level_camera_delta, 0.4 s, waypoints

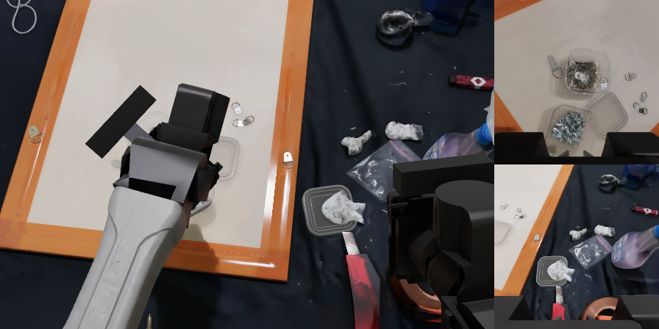R 192 685 215, -8 70 71, 99 -1 12, 28. L -76 738 308, -23 86 46, 66 -21 72, 16. Camera 836, 0 91 42, 100 0 0

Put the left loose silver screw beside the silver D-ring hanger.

R509488487501500500501 L498520500495499500501
